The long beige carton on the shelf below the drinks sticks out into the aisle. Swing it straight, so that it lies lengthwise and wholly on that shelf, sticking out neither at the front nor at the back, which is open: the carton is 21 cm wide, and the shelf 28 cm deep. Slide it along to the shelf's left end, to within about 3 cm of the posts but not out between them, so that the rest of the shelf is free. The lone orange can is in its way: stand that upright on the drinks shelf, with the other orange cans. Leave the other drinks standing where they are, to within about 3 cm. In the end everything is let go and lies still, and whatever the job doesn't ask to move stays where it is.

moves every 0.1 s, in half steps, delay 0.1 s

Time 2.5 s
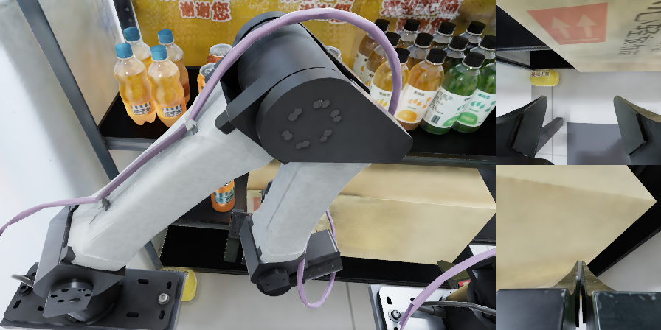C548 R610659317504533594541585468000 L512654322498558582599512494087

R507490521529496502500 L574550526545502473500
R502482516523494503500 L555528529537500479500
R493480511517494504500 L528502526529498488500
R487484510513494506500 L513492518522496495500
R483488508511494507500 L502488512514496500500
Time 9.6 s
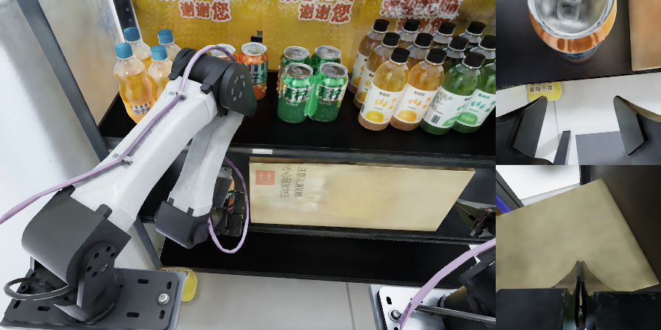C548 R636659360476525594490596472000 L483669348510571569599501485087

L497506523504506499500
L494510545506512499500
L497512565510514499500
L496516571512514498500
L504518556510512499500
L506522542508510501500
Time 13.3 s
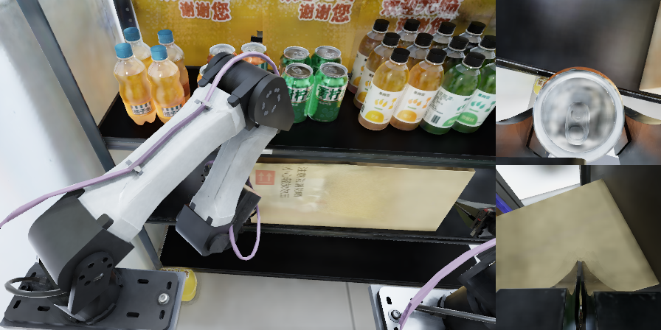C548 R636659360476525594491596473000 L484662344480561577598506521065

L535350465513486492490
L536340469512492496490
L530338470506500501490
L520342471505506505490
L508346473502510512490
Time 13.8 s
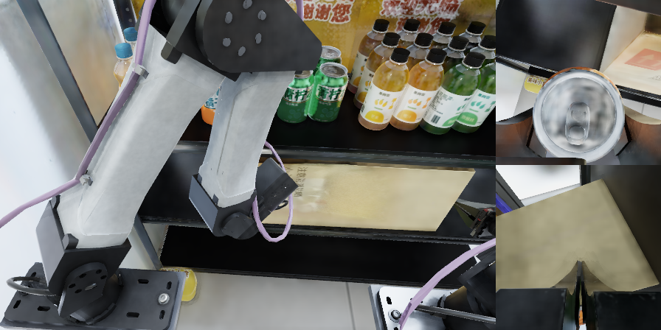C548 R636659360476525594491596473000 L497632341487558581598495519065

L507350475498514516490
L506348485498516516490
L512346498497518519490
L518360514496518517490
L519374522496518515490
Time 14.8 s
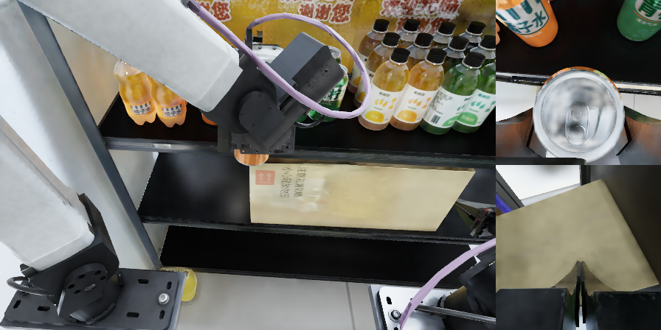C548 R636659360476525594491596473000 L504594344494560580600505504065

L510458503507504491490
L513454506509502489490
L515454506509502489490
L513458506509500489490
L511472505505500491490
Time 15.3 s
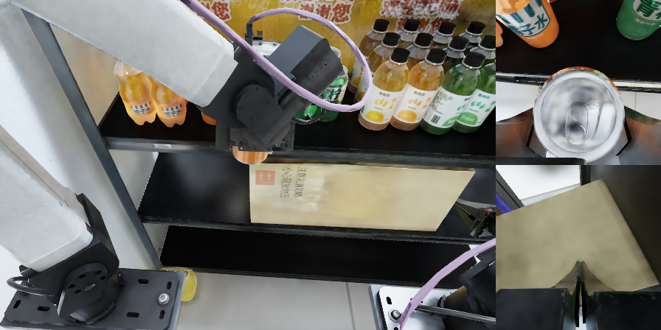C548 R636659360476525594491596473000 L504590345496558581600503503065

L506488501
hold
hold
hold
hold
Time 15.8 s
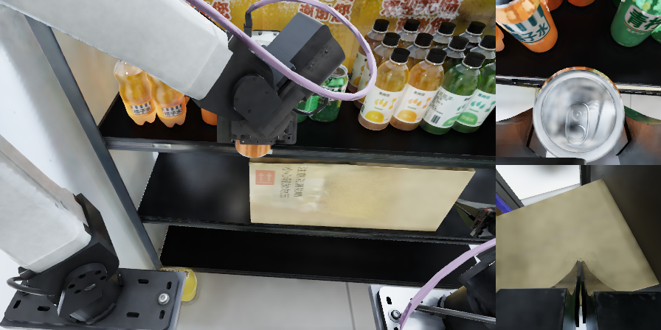C548 R636659360476525594491596473000 L504589345497558581600502503065

hold
R484498498496500503500 L504500528
R469498498493502505500 L506500556
R455496496489502510500 L509504579
R452490503487500508500 L513512593
R452480517489498506500 L520518582502506500490
R434480519490494512500 L523516574504508497490
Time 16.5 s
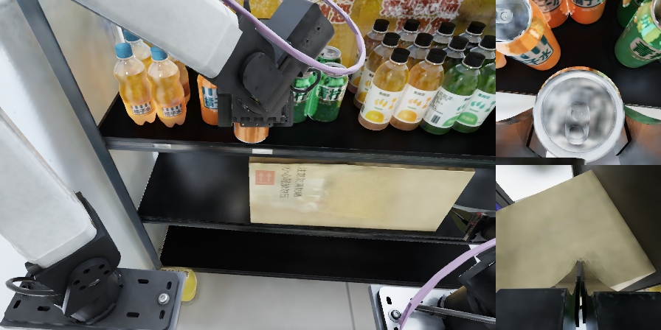C548 R632661358480531593488593466000 L503589357493559580600503506065

R412480522490490518500 L525518563505508495490
R392480525489488524500 L523520559505506495490
R372480524488486530500 L519522552505506495490
R362482522487486534500 L516522544505506495490
R359484516487486538500 L515522532505504495490
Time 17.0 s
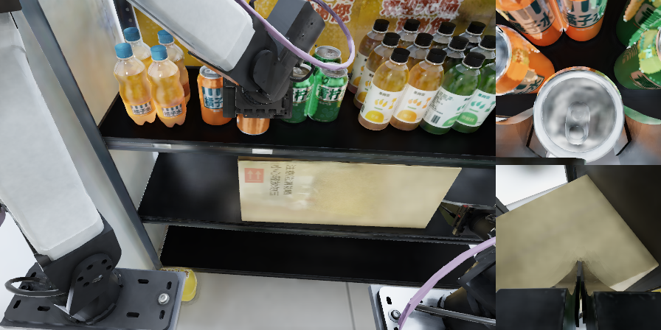C548 R622660361481537591486591460000 L505594365494560580600504504065

R361488514487488538500 L516520526507504493490
R364488511487490538500 L517516522507504493490
R366490509485492538500 L515510518505504493490
R364492507485492538500 L510510515505502495514
R363494503485492538500 L508510513503502495512
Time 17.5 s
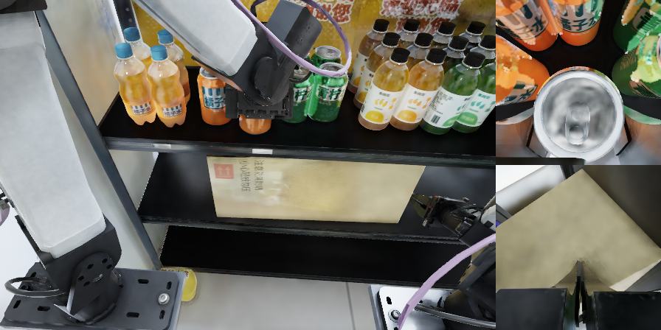C548 R604659365477540588475585454000 L506595366496559581600503503066

R363496501483492539500 L506512511504502497510
R364498497481492537500 L499520504
R364500493479492537500 L489524479
R365502489477492536500 L482524456494502503500
R369504486476494534500 L482520432494502503500
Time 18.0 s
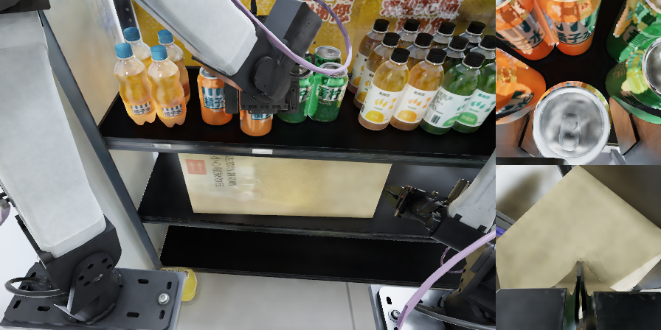C548 R587657370472543586464578449000 L506594368497556583600500503076

R374504483474494532500 L489506419
R382504482474496530500 L492488412
R392506481474496528500 L481488406496500501500
R402506481475496526500 L433500396493502505506
R409506483477496523500 L400508391489508508506
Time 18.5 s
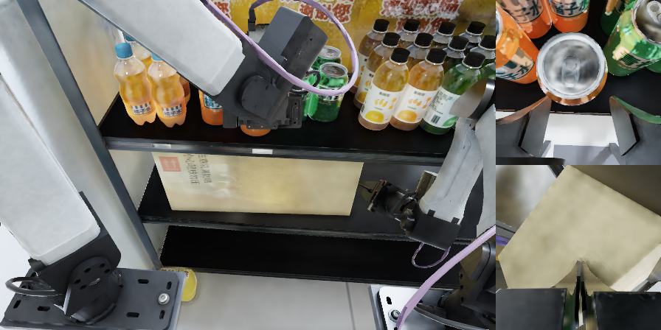C548 R573657371470548582455569443000 L506591355503554584600496499078

R419506481479496521500 L372516393489512510508
R422506479480494519500 L367520400491520511505
R430506478482492517500 L379530414490522514500
R436506477484490516500 L396540424488522516500
R442504476486488514500 L431546437484522518500
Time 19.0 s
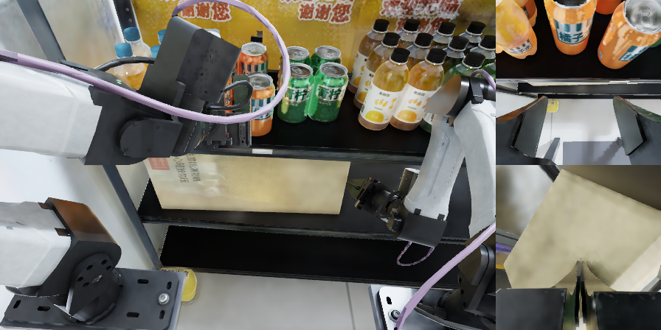C548 R567657372472551581448563442000 L483586341508548587600493494086

R446504475488486512500 L452556444482522519500
R448504475490486512500 L473556453480518519500
R448504475490484512500 L484556460480514515500
R448504475490484512500 L491550467482512513500
R448504475489484510500 L492544471483508510500
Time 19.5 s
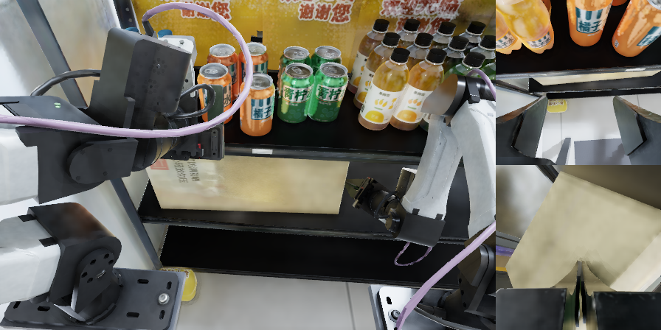C548 R566657372472552581447562442000 L478587338511549587599497488086

R450504477491484509500 L492542473483508508500
R456504476491484509500 L492540473485506508500
R460504477491486509500 L493536477487504506500
R462504477491486509500 L494526483491502505500
R465504479491486507500 L499510492
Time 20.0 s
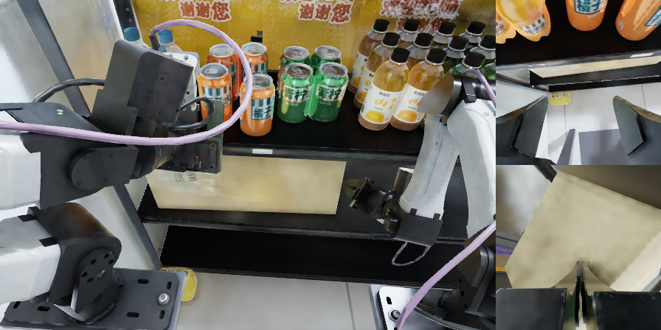C548 R564657371471552580447561441000 L477592335511555583599501486086

R467502478493488507500
R471502482493488507500
R478502485495490507500 L502496502
R486502490497492505500 L502496502
R489502491497494505500 L500496502
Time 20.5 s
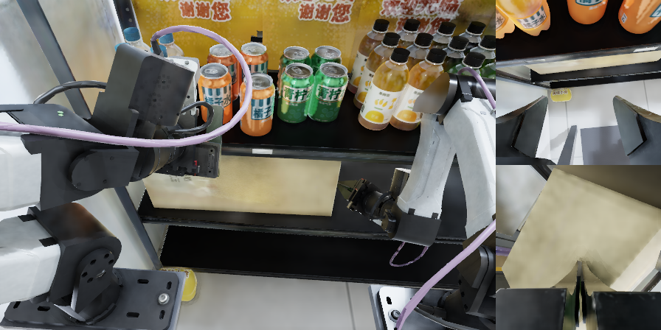C548 R561657370467553578448559438000 L477593334511556582599501486086

R491502493496496503500 L500496502
R493500495
R495500497
hold
hold
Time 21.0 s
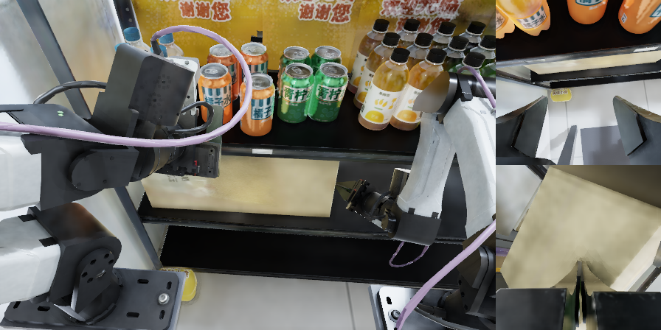C548 R560658369464554576448557436000 L477593334511556582599501486086

hold
hold
R516502498498504502500 L513496506500494498496
R529504494497506505500 L526496511498490498500
R541504488495510507500 L552494523498478498489
R554504484495514507500 L570486537501468496491
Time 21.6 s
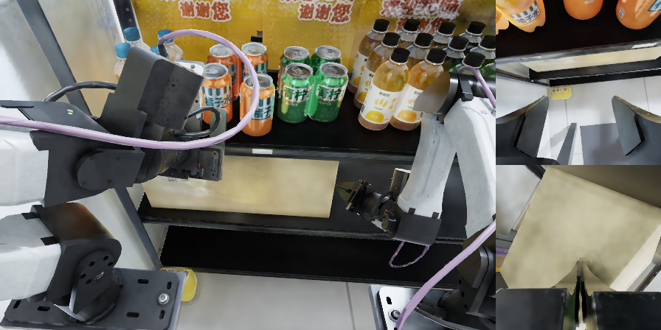C548 R560658368462554575447554434000 L480595333509560579599504486079

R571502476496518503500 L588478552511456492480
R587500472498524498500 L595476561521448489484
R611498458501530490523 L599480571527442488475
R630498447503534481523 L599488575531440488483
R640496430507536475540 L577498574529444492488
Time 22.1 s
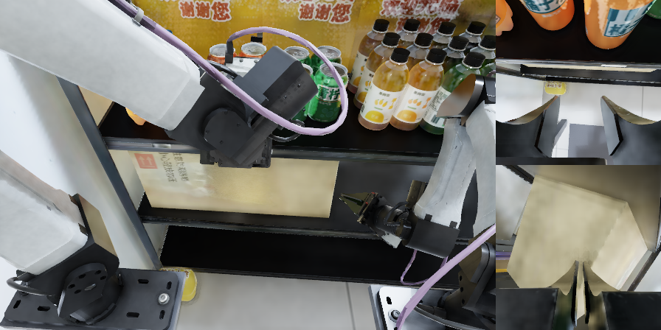C548 R567658356461558572441545432022 L502596342491559580600504508044

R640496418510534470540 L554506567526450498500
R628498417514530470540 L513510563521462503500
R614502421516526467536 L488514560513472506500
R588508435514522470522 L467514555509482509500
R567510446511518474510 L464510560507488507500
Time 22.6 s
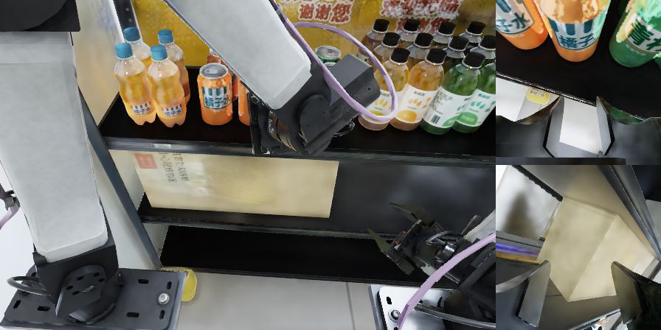C548 R586656340477555580435552445086 L510599353476552582596500528042

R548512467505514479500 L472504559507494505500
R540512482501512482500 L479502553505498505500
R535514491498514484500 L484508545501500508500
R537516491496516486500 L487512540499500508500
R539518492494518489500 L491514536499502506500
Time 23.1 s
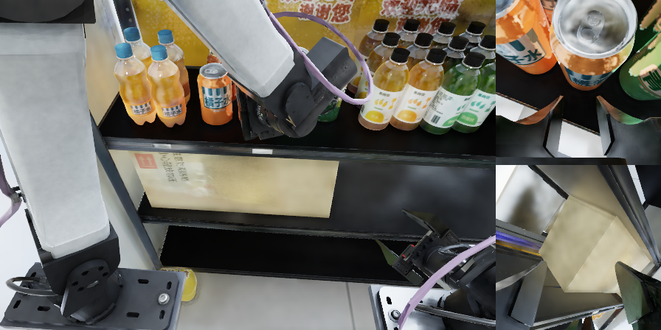C548 R586655336478552582438557447086 L505598362473549583595500532042

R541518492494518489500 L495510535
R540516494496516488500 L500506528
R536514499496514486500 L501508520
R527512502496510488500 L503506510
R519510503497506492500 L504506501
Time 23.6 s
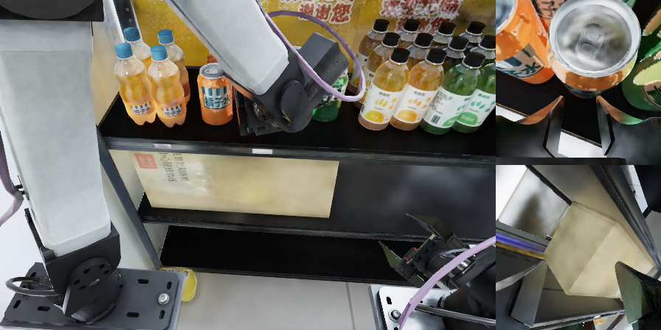C548 R590657335485554583437559450086 L505598364473549583595501530042

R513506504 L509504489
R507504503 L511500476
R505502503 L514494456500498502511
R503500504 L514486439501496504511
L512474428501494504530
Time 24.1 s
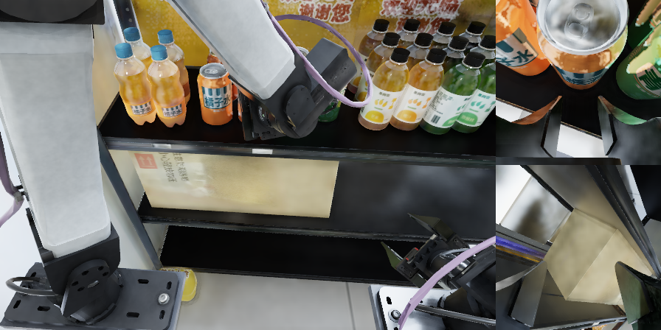C548 R591657335487555582438560450086 L509599359476550583596500528052

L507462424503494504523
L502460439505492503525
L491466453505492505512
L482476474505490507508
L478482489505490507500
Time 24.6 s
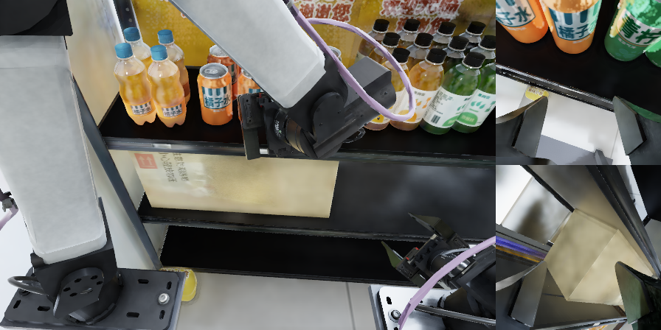C548 R592657336487555582437560450086 L513595347478551583596498527085

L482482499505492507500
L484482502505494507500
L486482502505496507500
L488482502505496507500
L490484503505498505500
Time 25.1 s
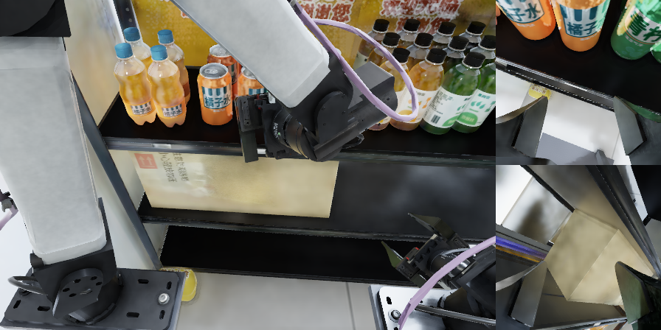C548 R592657336487555582437560450086 L512594347474551582595500530086

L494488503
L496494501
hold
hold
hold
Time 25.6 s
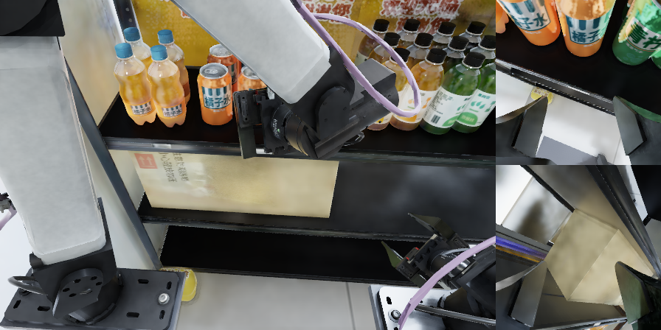C548 R592657336487555582437560450086 L511593347473548583595500531086

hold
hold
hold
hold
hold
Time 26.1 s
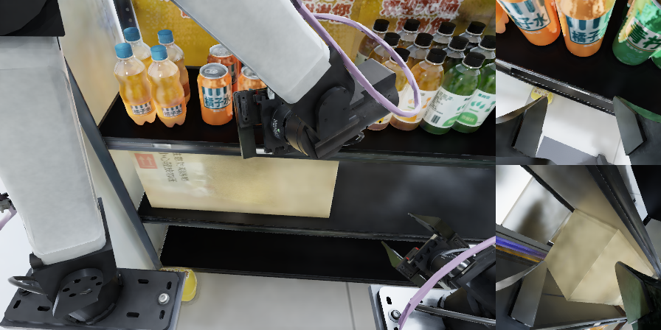C548 R592657336487555582437560450086 L511593347473548583595500531086

hold
hold
hold
hold
hold
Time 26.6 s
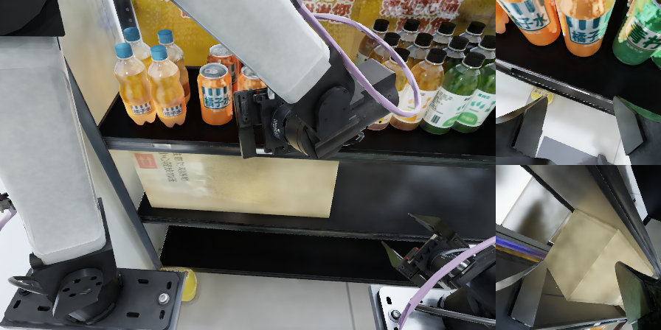C548 R592657336487555582437560450086 L511593347473548583595501530086

hold
hold
hold
hold
hold
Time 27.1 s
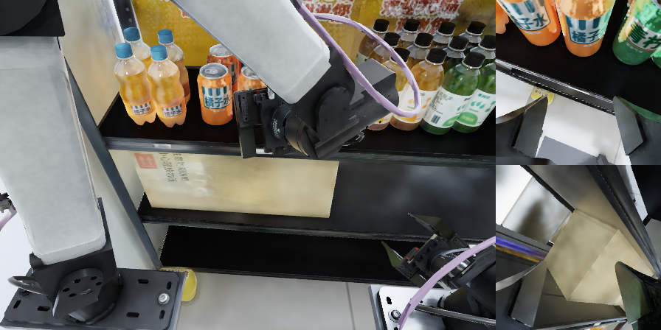C548 R592657336487555582437560450086 L511593347473548583595501530086

done
